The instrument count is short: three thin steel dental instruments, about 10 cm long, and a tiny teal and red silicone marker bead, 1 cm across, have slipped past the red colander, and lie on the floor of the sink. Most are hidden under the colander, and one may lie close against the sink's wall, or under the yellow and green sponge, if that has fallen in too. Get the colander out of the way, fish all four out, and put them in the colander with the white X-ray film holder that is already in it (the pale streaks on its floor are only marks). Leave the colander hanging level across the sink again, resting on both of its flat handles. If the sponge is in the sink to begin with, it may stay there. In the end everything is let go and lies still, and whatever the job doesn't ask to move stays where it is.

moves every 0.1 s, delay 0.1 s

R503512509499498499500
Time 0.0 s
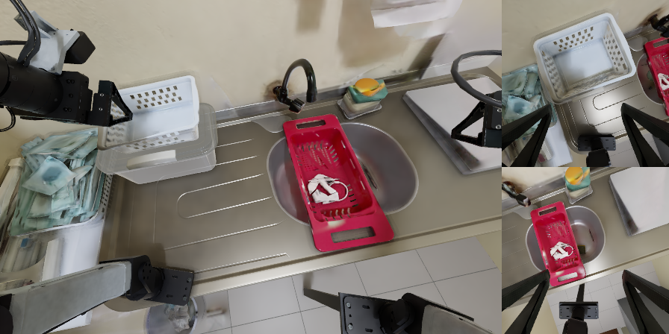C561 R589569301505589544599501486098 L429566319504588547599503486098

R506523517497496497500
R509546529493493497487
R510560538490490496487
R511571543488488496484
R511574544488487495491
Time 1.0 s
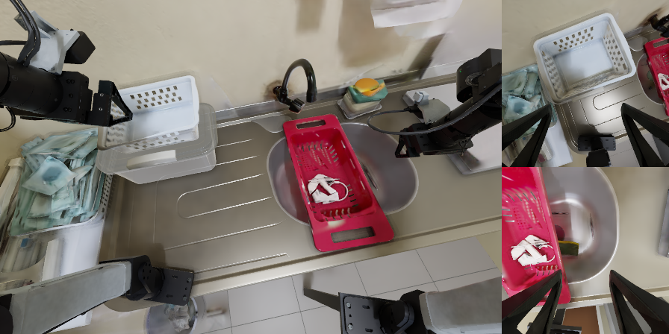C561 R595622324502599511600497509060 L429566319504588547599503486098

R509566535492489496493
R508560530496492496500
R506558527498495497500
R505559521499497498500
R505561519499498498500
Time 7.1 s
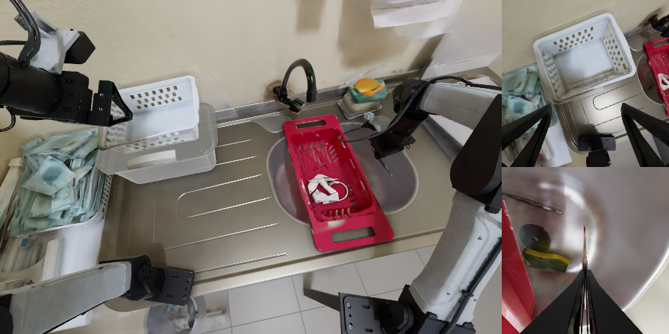C561 R593640339505600499594496534006 L429566319504588547599503486098

R426443494498474503495
R415461496499471503495
R418478495500472504495
R425485498501473504495
R446500501503481504495
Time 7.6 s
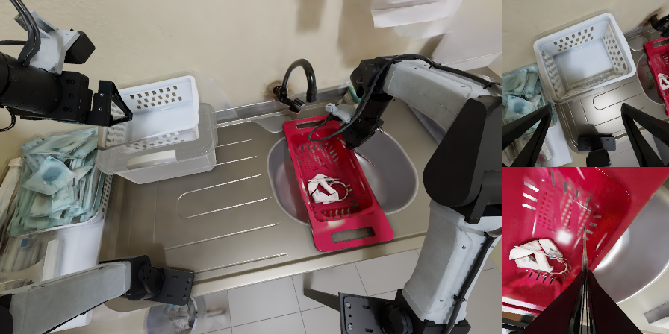C561 R562632340504600497574499567006 L429566319504588547599503486098

R463515504503488504495
R480531504503493504495
R489543502501495503495
R493547501500496503495
R494545503501496503495
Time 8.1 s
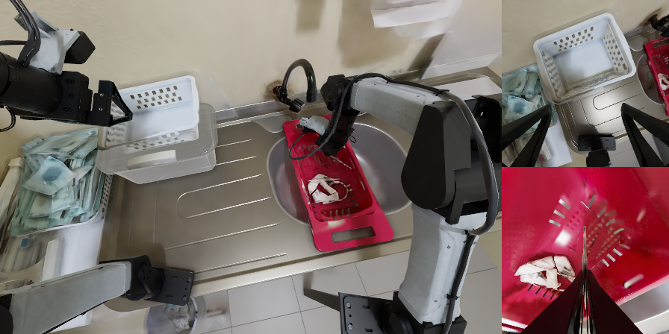C561 R553646339504600498566499575006 L429566319504588547599503486098

R495533503501497503495
R495524501501498503495
R495510502501499503495
R495501501
R495496500
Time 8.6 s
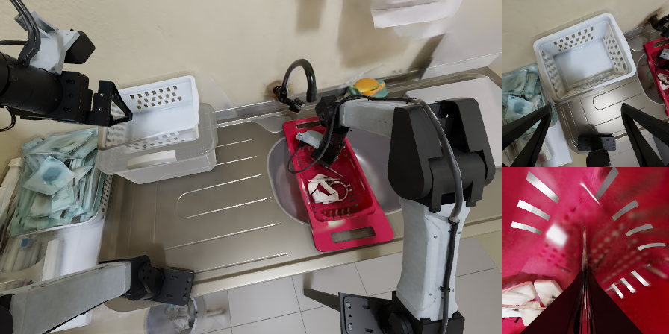C561 R553658340503600498564499577006 L429566319504588547599503486098

R496495498
R496495497
R496495497
R497495497
R499495498
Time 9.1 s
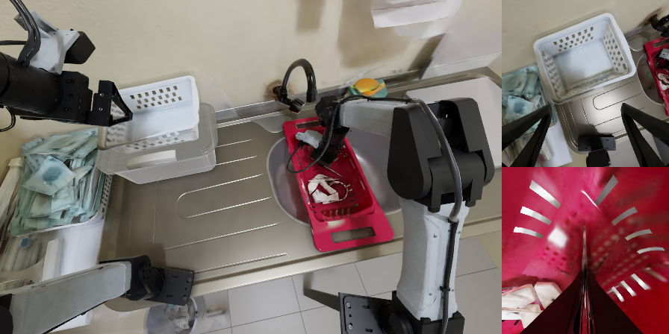C561 R552658340501600498564500577006 L429566319504588547599503486098

R500495498
R500495499
R500495500
R500495501
R500495501
